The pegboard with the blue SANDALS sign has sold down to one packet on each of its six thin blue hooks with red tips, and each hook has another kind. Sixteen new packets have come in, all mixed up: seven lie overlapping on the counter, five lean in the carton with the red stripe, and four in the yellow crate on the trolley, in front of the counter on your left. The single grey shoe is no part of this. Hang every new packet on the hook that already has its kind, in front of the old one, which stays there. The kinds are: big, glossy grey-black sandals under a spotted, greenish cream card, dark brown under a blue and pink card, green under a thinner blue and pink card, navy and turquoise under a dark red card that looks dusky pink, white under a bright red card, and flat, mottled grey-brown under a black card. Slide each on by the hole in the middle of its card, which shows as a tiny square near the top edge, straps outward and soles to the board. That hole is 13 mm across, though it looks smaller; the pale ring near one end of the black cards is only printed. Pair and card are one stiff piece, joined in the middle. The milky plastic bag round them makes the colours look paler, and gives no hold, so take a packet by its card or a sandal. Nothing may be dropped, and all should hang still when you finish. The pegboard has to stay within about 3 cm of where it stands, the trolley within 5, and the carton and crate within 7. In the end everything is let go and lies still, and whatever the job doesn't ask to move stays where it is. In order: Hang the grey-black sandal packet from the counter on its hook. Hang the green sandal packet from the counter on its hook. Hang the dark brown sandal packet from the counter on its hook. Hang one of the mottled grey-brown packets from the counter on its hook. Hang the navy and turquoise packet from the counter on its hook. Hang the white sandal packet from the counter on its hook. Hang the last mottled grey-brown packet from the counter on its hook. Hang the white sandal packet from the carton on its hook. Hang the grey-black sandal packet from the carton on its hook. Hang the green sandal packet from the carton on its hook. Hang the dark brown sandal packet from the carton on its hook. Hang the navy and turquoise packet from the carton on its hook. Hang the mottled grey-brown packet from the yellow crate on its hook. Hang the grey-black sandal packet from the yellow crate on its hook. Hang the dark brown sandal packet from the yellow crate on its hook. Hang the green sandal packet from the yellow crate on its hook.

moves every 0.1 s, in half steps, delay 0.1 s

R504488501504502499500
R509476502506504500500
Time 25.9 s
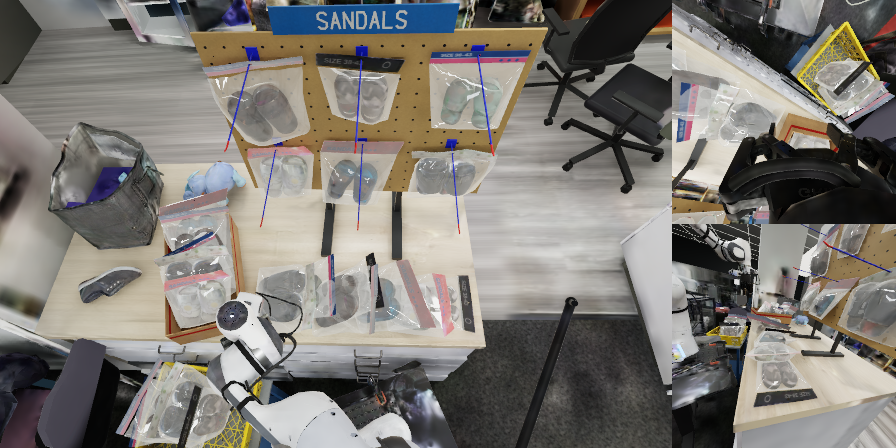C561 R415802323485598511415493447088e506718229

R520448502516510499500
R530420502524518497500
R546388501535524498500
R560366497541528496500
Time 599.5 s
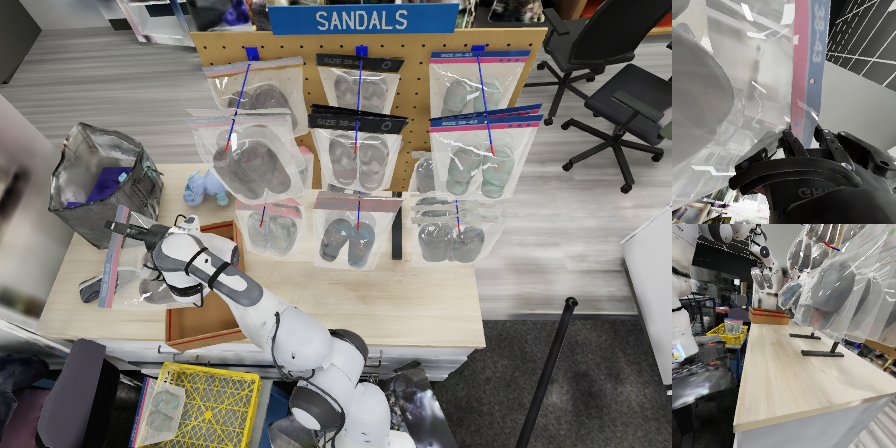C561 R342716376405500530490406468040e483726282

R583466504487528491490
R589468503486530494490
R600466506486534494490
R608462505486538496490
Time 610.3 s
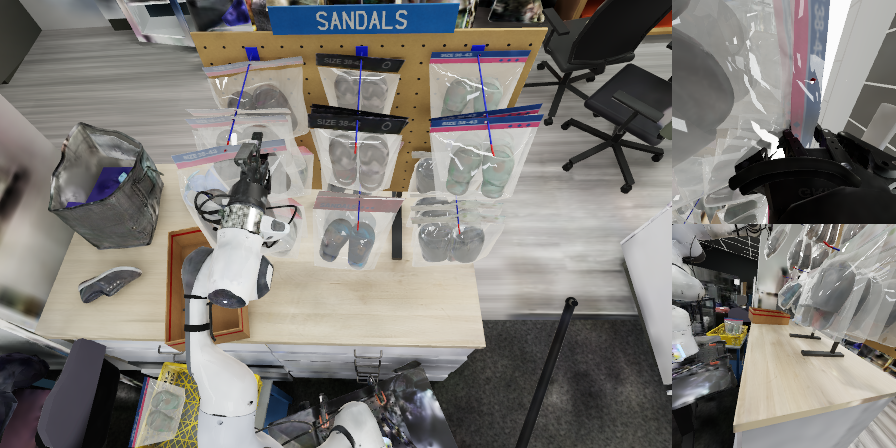C561 R450662394510492599488401493040e444739242

R497494505
R499494502
R498496501
hold
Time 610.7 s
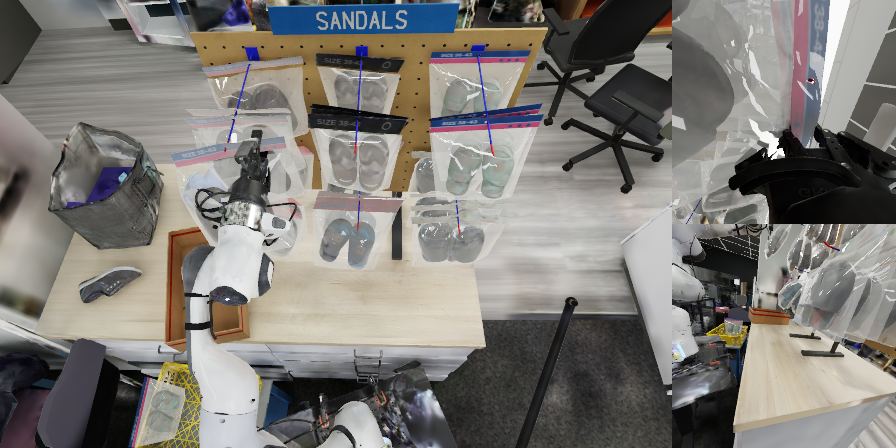C561 R450661395509492599489401493040e445738243

hold
hold
hold
hold
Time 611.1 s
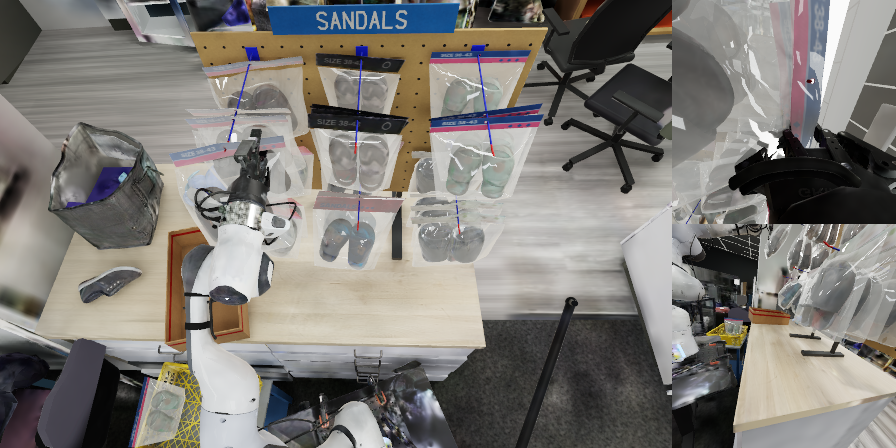C561 R449661395509492599489401493040e445738243

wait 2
R502504501
R501504504
R501508510
R503508518
R504510528
R505508538
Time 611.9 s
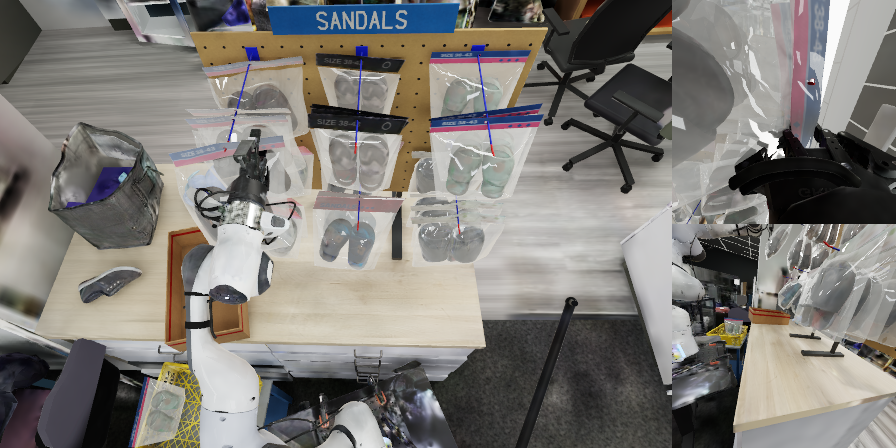C561 R449662396509492599489401493040e445738244

R506504546
R505498551
R505496557
R505496559
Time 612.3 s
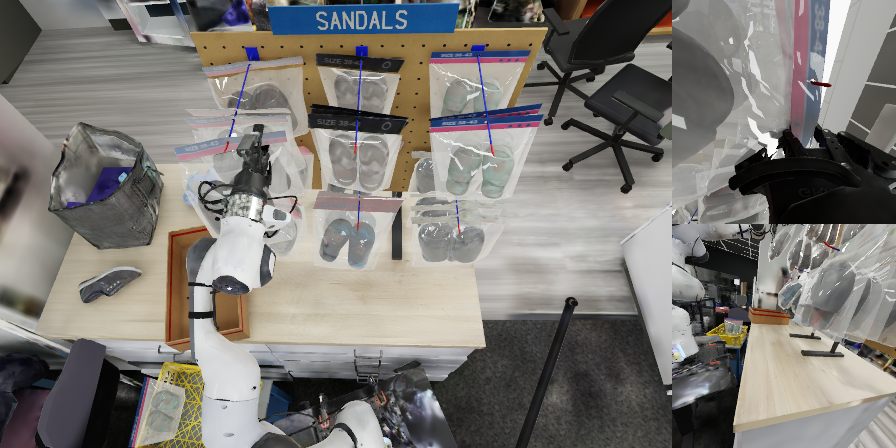C561 R450663403510491599489401493040e446738249

R503496545
R502496541
R501496537
R498498536
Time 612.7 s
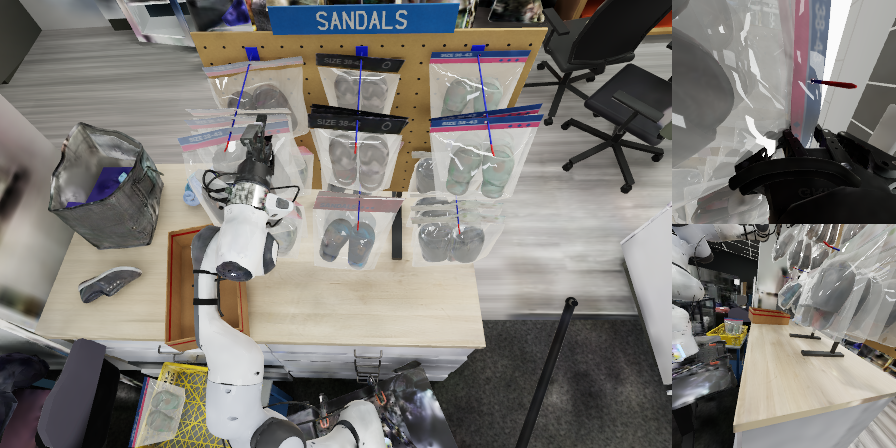C561 R450663409510491599489401492040e447737254

R498498528
R499498525
R499498523
R499498523
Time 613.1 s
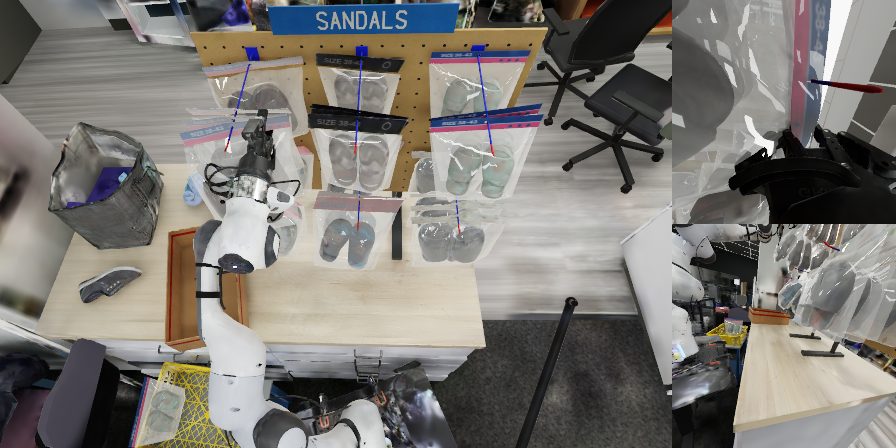C561 R451663412510491599489401492040e448737258

R498498521
R498500521
R498500520
R498500515498498501523
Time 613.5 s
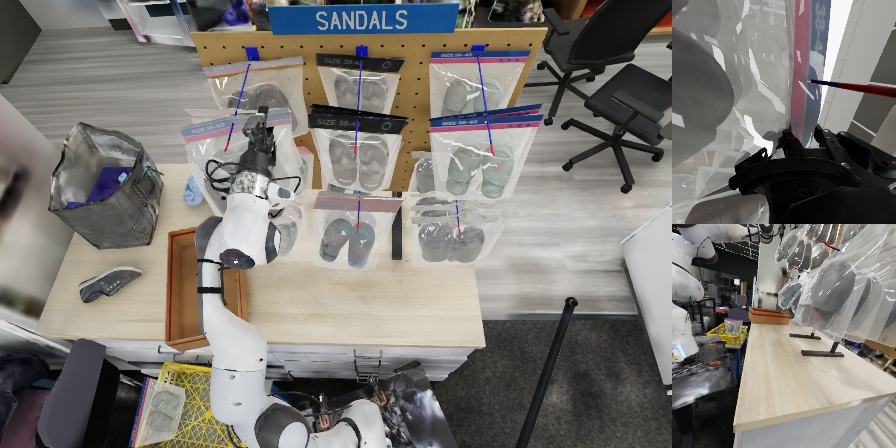C561 R451663415510491599489401492040e448737260

R497500511498498499523
R497500509498498499523
R498502507498498499517
R498504507498498499508
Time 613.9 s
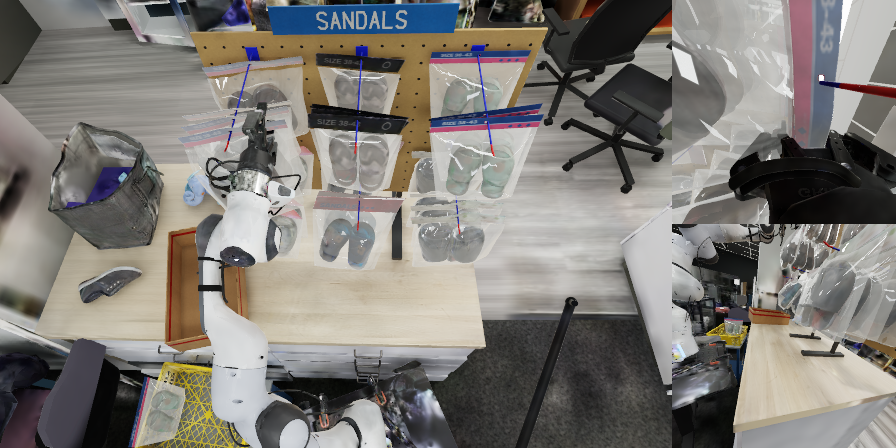C561 R451662415510491599489401492059e449737261

R498506507
R498506507
R499504504
hold
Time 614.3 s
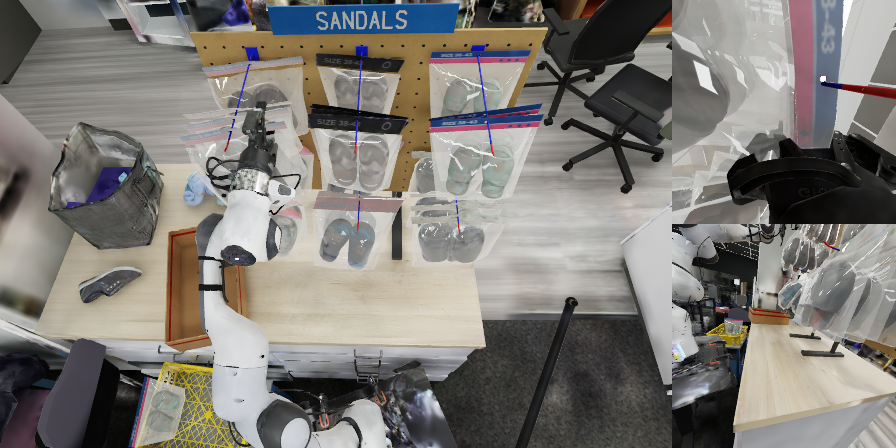C561 R451663416509491599489401492064e449737262

hold
hold
hold
hold
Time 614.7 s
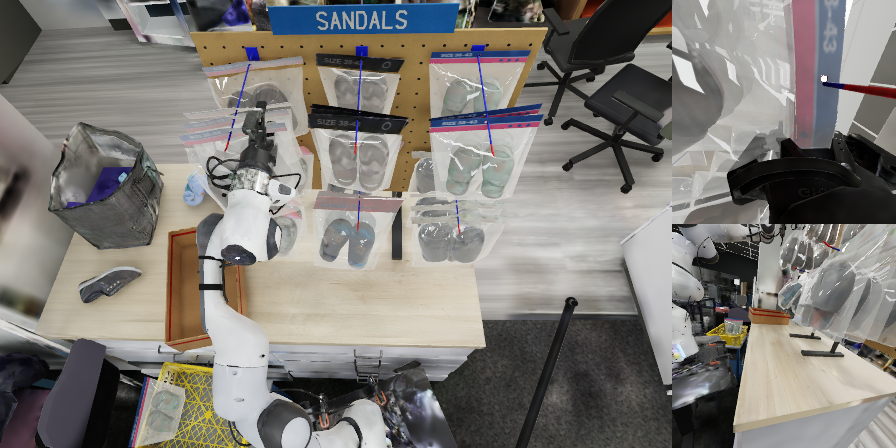C561 R451663416509492599489401493064e449736262

hold
hold
hold
hold
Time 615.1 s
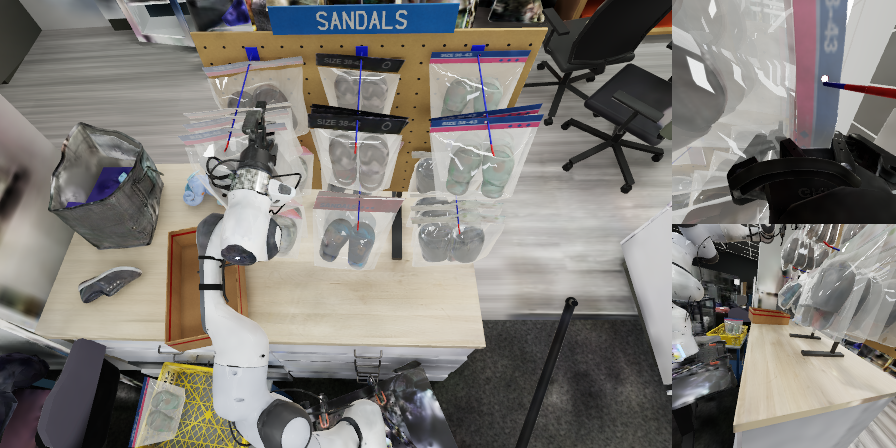C561 R451663416509492599488401493064e449736261

R498502492
R497502484
R496502459
R495502435
R496504409
R497508392
R499514394
